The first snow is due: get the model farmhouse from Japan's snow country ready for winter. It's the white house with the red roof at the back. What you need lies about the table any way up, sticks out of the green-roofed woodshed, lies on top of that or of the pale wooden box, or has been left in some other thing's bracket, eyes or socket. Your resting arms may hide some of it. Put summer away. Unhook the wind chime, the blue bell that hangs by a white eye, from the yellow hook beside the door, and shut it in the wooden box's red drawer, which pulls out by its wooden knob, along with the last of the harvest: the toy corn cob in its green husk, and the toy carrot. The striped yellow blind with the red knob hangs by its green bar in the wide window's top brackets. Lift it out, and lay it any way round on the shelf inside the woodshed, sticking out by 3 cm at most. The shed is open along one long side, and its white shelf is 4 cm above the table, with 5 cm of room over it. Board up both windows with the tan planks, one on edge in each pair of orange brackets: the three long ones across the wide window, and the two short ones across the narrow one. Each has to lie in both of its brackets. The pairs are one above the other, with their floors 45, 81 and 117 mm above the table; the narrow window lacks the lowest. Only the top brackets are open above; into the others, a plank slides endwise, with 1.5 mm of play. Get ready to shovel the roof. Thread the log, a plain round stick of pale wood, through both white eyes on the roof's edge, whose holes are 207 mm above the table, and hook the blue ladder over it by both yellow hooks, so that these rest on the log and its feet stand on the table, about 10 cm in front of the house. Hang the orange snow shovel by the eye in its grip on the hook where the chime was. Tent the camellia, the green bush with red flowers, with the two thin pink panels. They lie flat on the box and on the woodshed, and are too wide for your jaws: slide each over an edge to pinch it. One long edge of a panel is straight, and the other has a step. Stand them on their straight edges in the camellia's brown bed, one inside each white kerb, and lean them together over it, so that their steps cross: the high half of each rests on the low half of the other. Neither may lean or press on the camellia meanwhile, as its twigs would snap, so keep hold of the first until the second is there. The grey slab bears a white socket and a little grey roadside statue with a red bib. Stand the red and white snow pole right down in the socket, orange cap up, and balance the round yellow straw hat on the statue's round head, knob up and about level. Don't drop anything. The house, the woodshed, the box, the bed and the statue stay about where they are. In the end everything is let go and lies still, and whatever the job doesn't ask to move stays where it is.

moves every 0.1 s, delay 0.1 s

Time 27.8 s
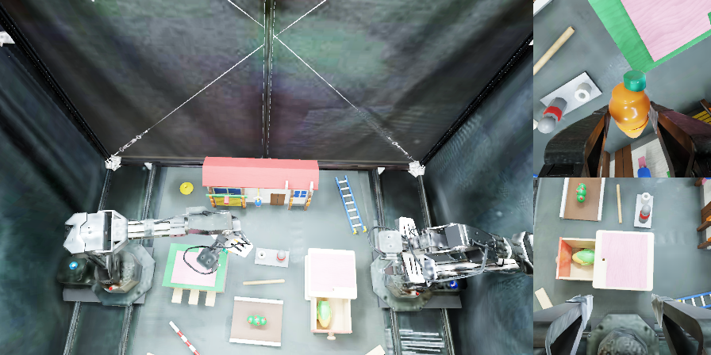C564 R581728304454589503497501400053 L486779328496600500424497565035

L522549514499511497490
L512553507500505497490
L503548502
L500540501
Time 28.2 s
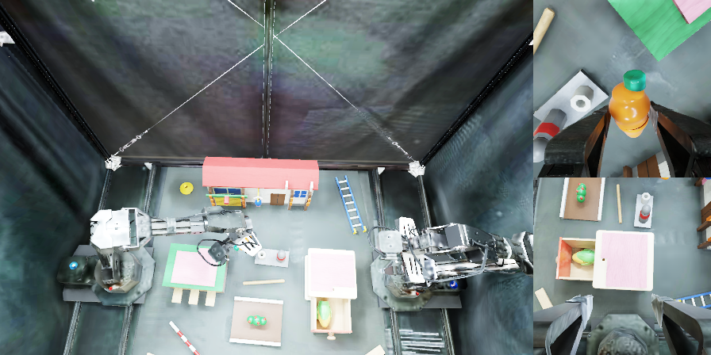C564 R581728304454589503497501400053 L491798331497600499431499572035

L500528501
L501520501
L500513501
L501508501
